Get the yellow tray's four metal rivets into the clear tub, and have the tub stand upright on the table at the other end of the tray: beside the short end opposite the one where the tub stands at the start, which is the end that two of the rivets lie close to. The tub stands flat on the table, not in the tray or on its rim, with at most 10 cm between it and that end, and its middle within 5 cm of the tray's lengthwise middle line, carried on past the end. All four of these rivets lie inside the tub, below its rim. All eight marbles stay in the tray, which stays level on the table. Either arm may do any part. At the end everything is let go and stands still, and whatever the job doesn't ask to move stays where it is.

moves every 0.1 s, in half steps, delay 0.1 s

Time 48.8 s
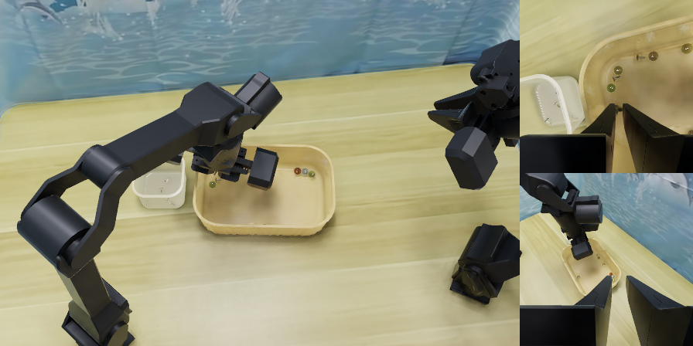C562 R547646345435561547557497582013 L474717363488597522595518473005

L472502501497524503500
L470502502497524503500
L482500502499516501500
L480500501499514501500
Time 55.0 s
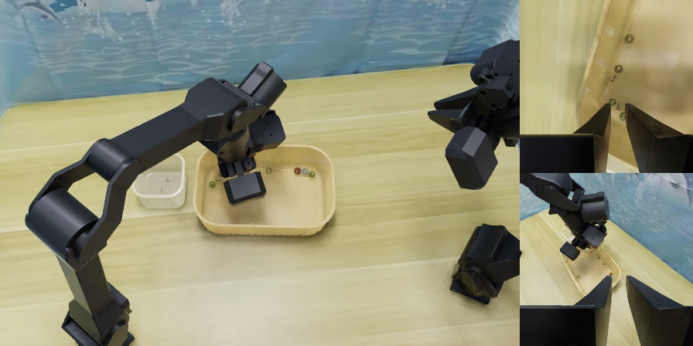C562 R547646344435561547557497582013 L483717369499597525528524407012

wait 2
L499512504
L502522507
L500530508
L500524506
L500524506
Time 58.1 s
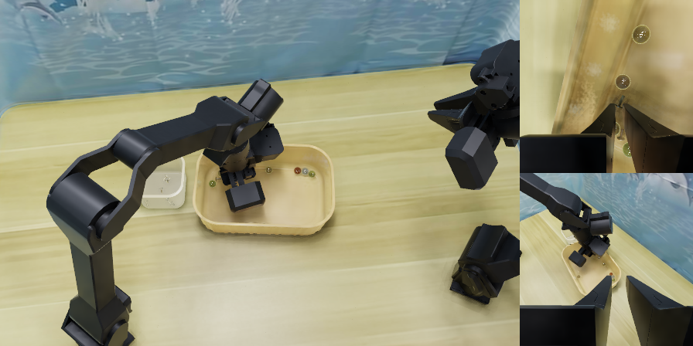C562 R547646344435561547557497582013 L483732373499597525527524407005

L500470494
L500468494
L500468494
L501468493
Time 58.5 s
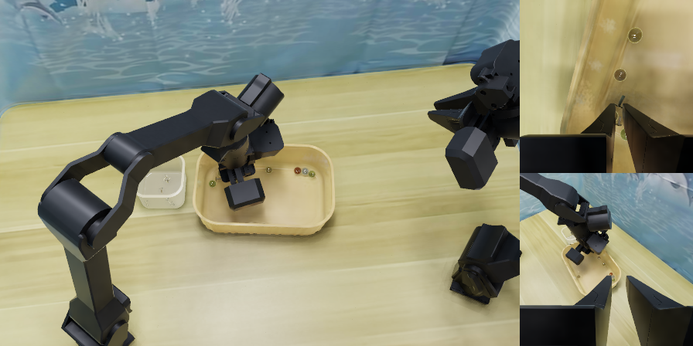C562 R547646344435561547557497582013 L483726371499597525527524407005

L501468493
L503478497
L501478496
L501474496
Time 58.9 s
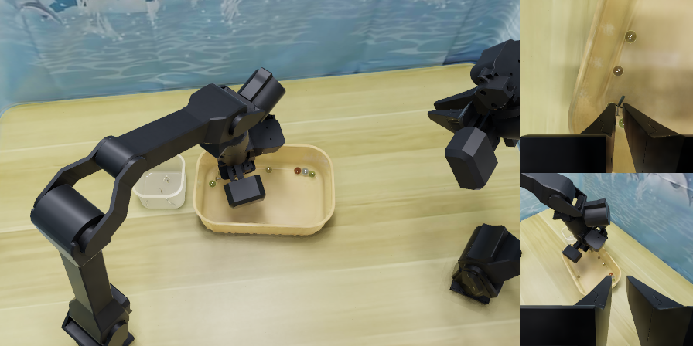C562 R547646344435561547557497582013 L483722370499597525527524407005

L500468494
L501476496
L501486499
L500496500
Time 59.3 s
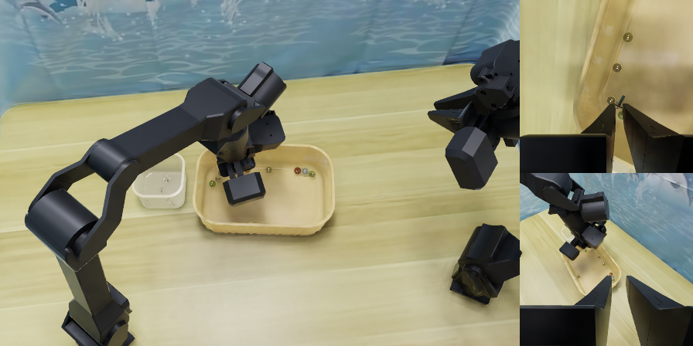C562 R547646344435561547557497582013 L483717369499597525527524407005

hold
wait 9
L489500500497496500500
L477502498496492499500
L470502497496490499500
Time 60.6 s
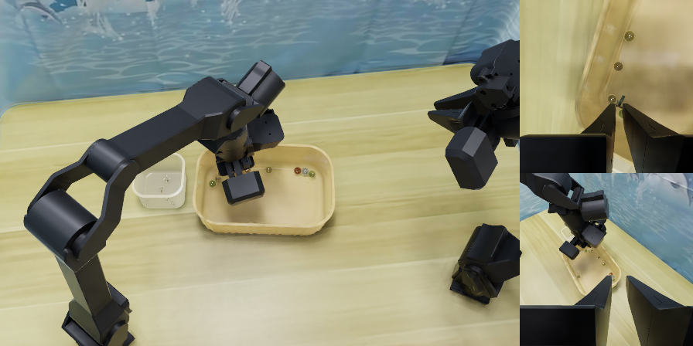C562 R547646344435561547557497582013 L480717369498597524530524408005

L473502494497492500500
L472500495497492500500
L472500495494492500500
L470500497494492500500
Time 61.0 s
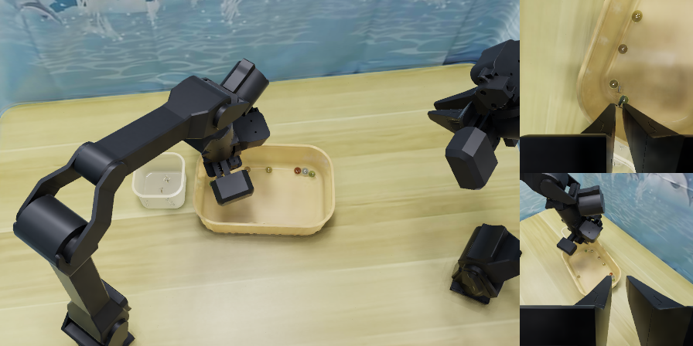C562 R547646344435561547557497582013 L476717368497597522535522409005

L470500497497490500500
L472500498497490500500
L470502497496490499500
L472502495496492499500
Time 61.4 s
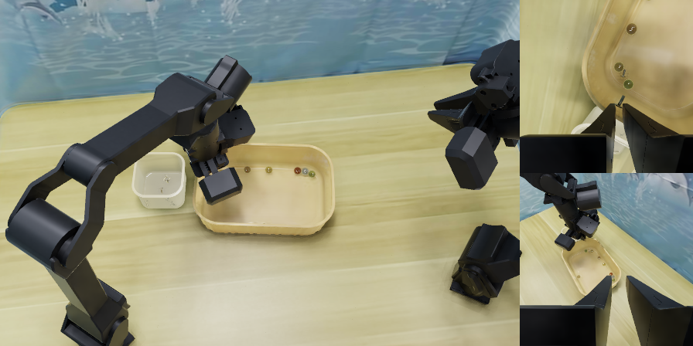C562 R547646344435561547557497582013 L470717368496598520541520411005

L480502495
L480500498497496500500
L476500497497492500500
L470500497496490502500
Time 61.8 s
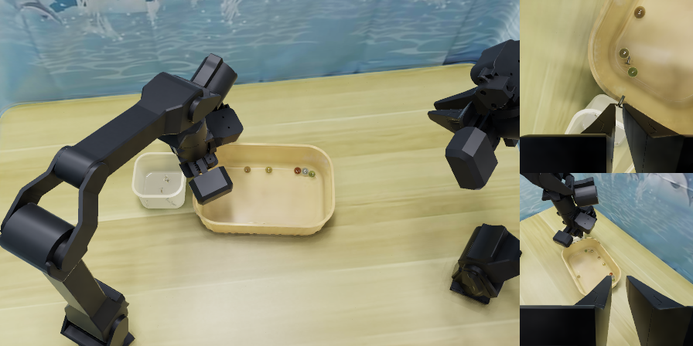C562 R547646344435561547557497582013 L465717367495598517545518413005

L472502495494492500500
L470502497496492499500
L469500495497490500500
L470502494497492500500
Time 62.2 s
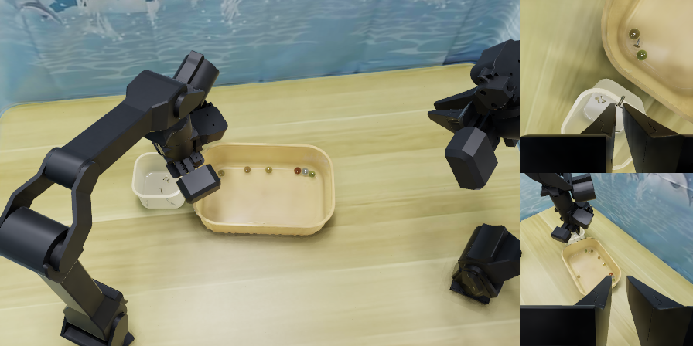C562 R547646344435561547557497582013 L459717366494599514551515415005

L476502497497492500500
L483512498497494500500
L487520502
L487528499497498500500
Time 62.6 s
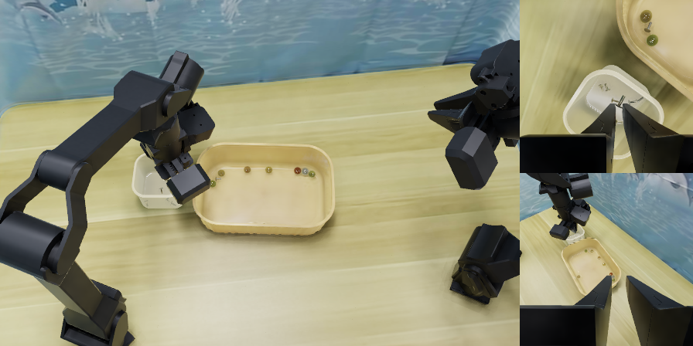C562 R547646344435561547557497582013 L454718366493599512555514418005

L486528500497496500500
L487528502497496500500
L486526503497496500500
L489520500
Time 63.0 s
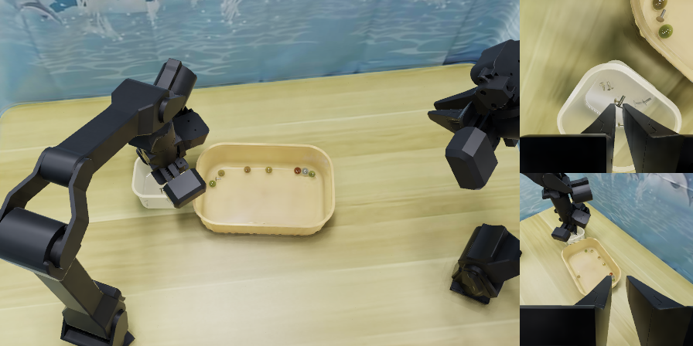C562 R547646344435561547557497582013 L451724366493599511558513419005

L496522502499498499500
L499526501499496499500
L499530504
L499526501
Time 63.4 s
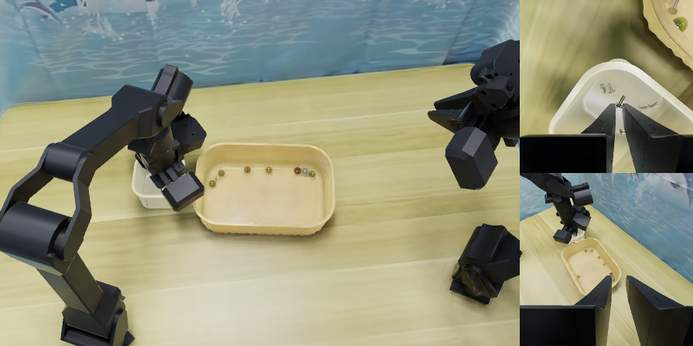C562 R547646344435561547557497582013 L450728366493599510559512420005

L499520501
L499512501
L500506500499498501514
L501504499500498500510
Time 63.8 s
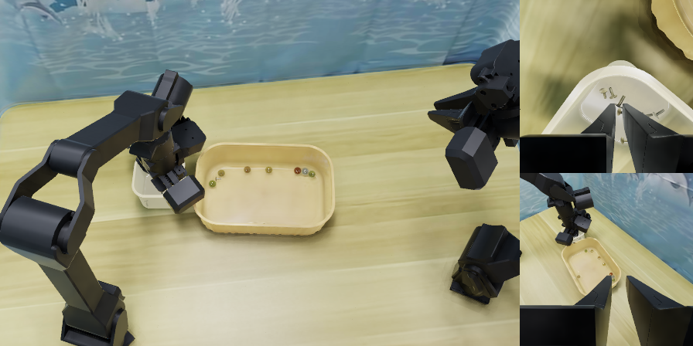C562 R547646344435561547557497582013 L450732366493599509559511420007

L500502500500500500505
L499500501500500500495
L501498501500500500505
hold
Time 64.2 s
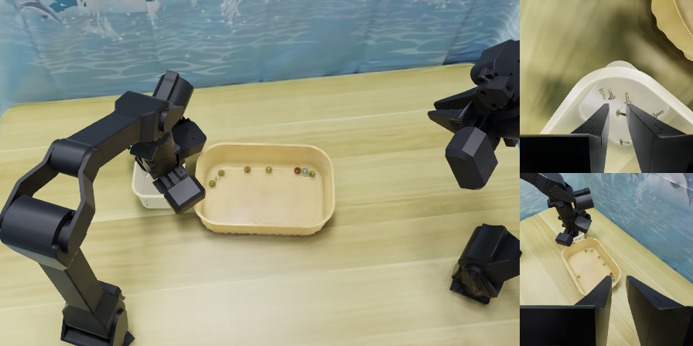C562 R547646344435561547557497582013 L450732366493599509560511421015

hold
hold
L500490497
L501476499
L501470499
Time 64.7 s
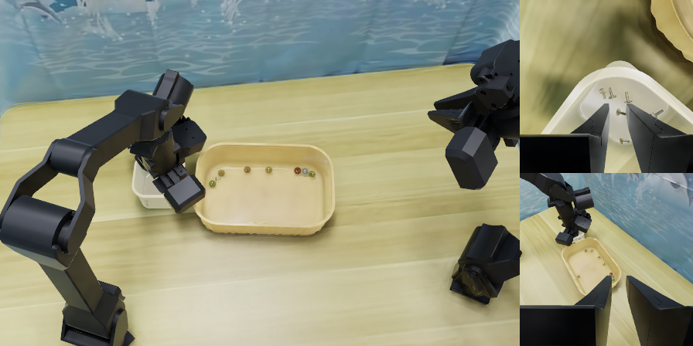C562 R547646344435561547557497582013 L450731366493599509560511421015

L501472496
L503470497
L503470497
L503468497
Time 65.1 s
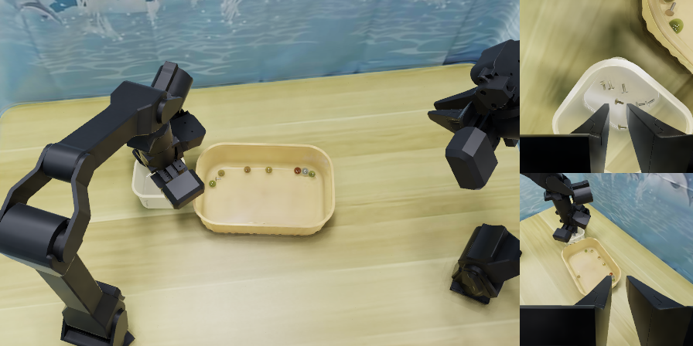C562 R547646344435561547557497582013 L451725366493599509560511421015

L503476497
L503476497
L501472499
L503474497
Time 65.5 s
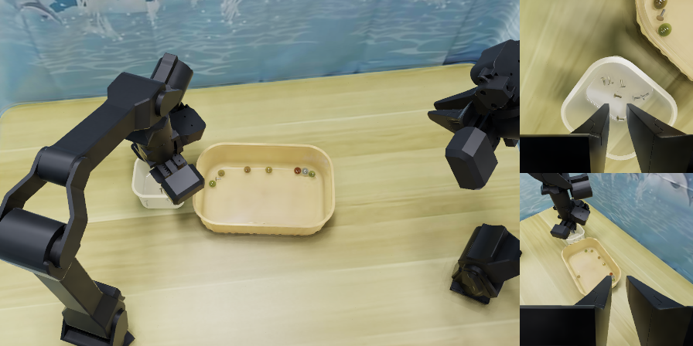C562 R547646344435561547557497582013 L451720365493599509560511421015

L501486499
L500496500
hold
hold
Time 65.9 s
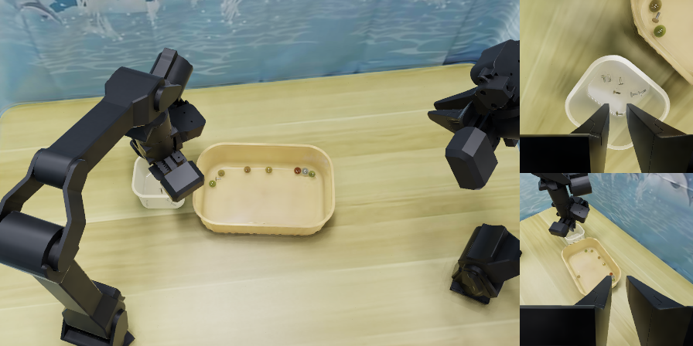C562 R547646344435561547557497582013 L451717365493599509560511421015

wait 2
L507500501
L526498505502496504500
L550498505503490508500
L568498506506486511500
L581498501509484511500
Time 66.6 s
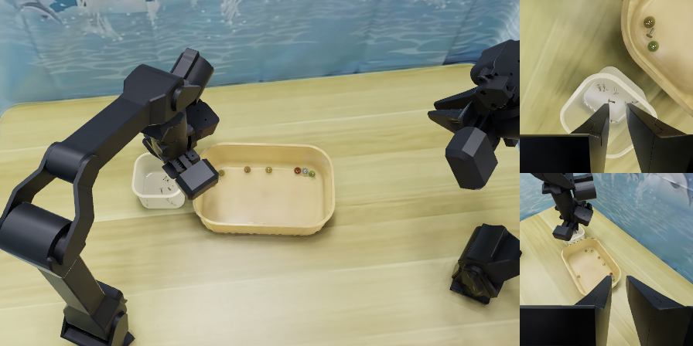C562 R547646344435561547557497582013 L458717366489599510562515423015

L586498498512486511500
L582500494513486509500
L568500492513490507500
L542500493510492504500
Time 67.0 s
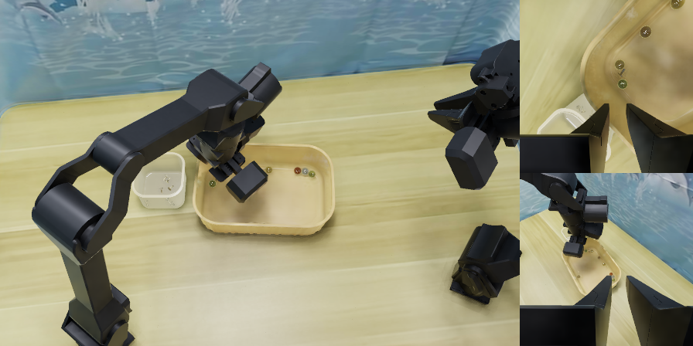C562 R547646344435561547557497582013 L476717365480596518568527432015

L517500497
hold
hold
hold
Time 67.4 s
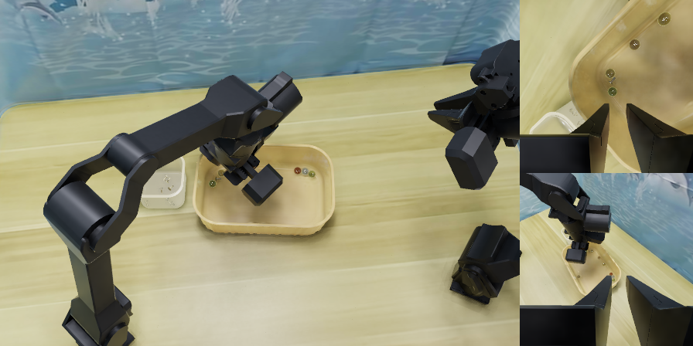C562 R547646344435561547557497582013 L478717365479596520569529434015

hold
L499512504
L496524504
L493528507
L496520504
L496518504
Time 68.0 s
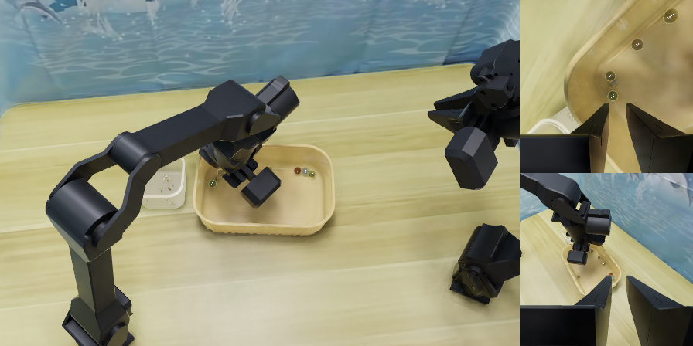C562 R547646344435561547557497582013 L477721366479596520569529434015

L495522506
L493530507
L493530507
L493530507
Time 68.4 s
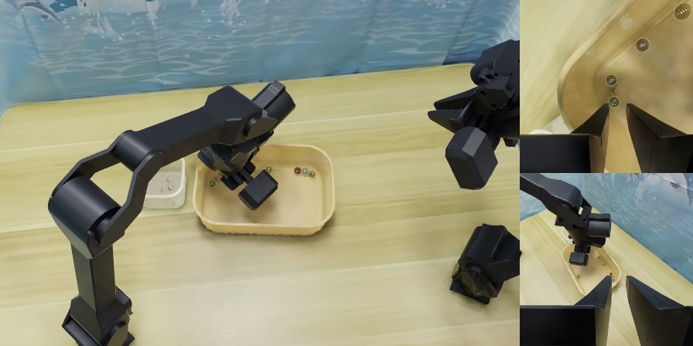C562 R547646344435561547557497582013 L476726367479596520569529434015

L493528507
L493528507
L495526506
L496518504
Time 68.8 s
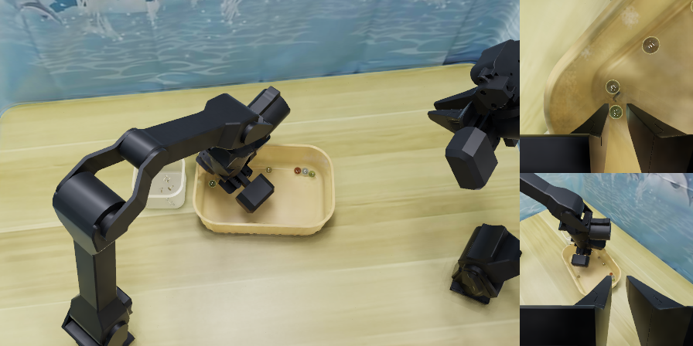C562 R547646344435561547557497582013 L475731368479596520569529434015

L499510501
L499508501
L499506501
L499506501
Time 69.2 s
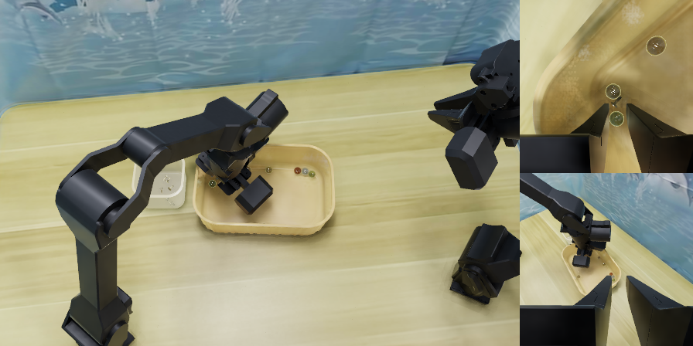C562 R547646344435561547557497582013 L474733369479596520569529434015

L499506501
L499506501
L499506501
L499506501
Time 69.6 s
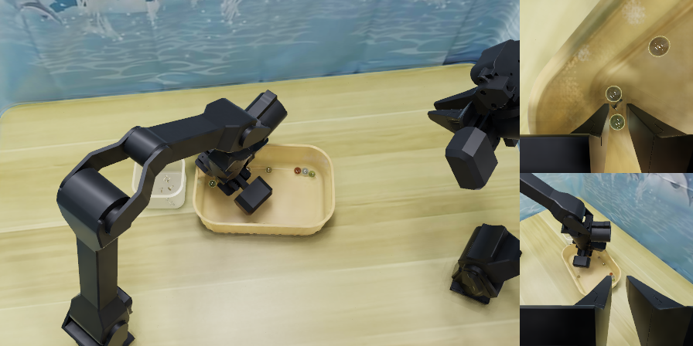C562 R547646344435561547557497582013 L474735369479596520569529434015

L499506501
hold
hold
L500502500500500500495
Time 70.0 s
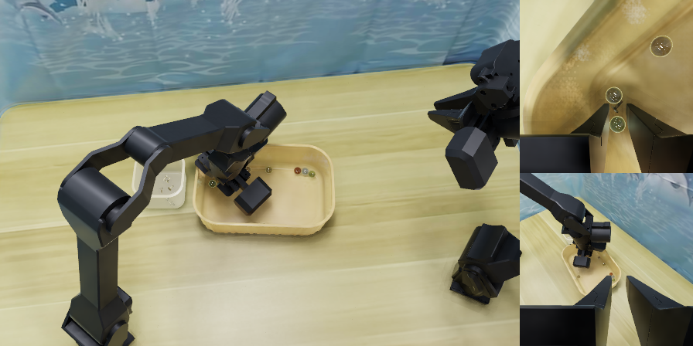C562 R547646344435561547557497582013 L474735369479596520569529434015

L500502500500502500495
L499500501500500500495
L500500500500500500495
L501500499500500500495
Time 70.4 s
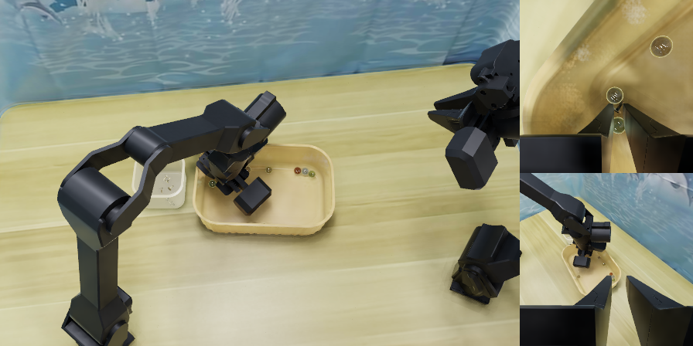C562 R547646344435561547557497582013 L474735369479596520569529433005

L499500499500500500495
L499500499500500500495
L500500500500500500495
L503490497499500501506
L505478494
L508470494
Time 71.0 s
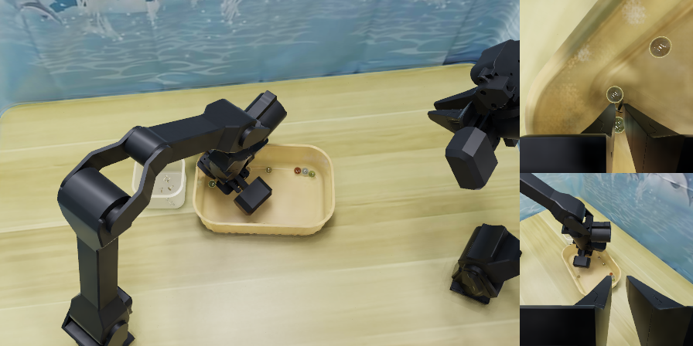C562 R547646344435561547557497582013 L474734368478596519568529433005

L505470494
L506470497
L507470496
L507470496
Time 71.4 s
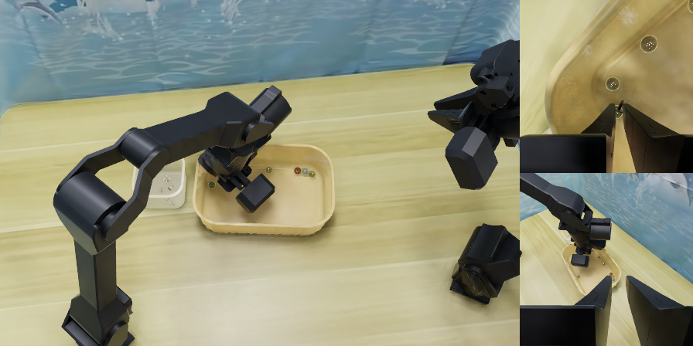C562 R547646344435561547557497582013 L475729367478596519568529433005

L505470494
L505470494
L505470494
L506476497
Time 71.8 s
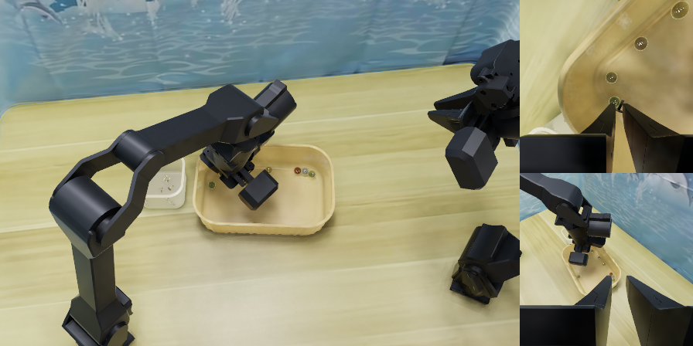C562 R547646344435561547557497582013 L476724366478596519568529433005

L506476497
L504472496
L505468494
L504476496
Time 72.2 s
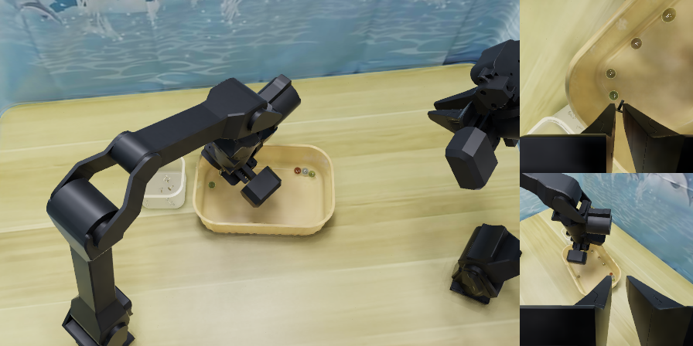C562 R547646344435561547557497582013 L477719365478596519568529433005

L504490498
L501496501
hold
hold
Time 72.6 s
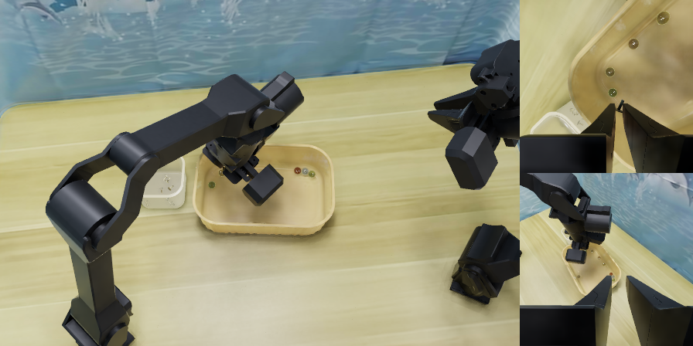C562 R547646344435561547557497582013 L478717365478596520568529433005

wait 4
L487500502498500496500
L477500501496500493500
L470502500494500495500
L476502499496502496500
L476502499496502496500
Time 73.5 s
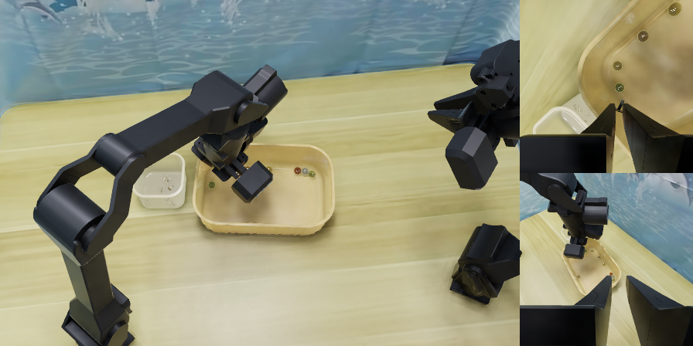C562 R547646344435561547557497582013 L474716365481597517570526433005

L475500501494500495500
L470502500494500495500
L470502500494500495500
L472502498494502495500
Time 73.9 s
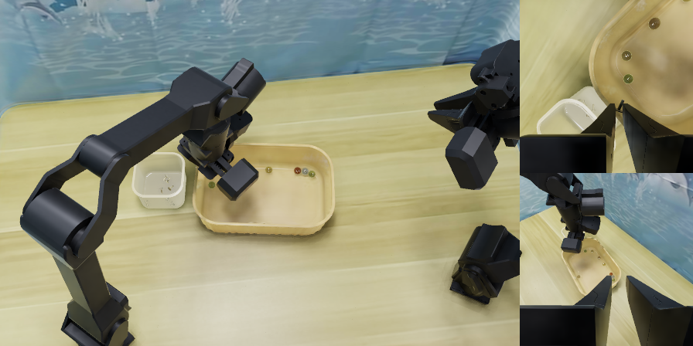C562 R547646344435561547557497582013 L468716365485598514571520432005

L473502500494502495500
L476502499494500495500
L475502501496500496500
L473502500494500495500
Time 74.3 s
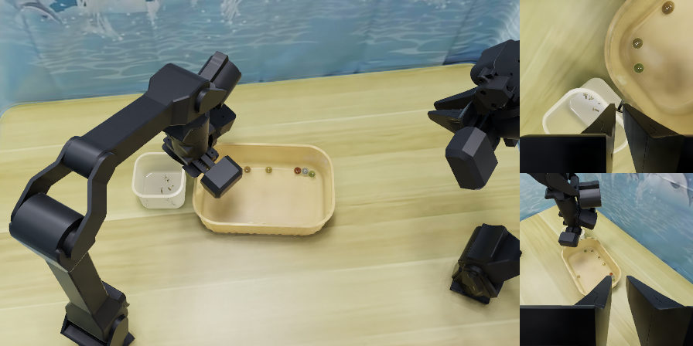C562 R547646344435561547557497582013 L463717365489599510571515432005

L472504498494502495500
L472502501494500495500
L470504500494500495500
L472502501494500495500
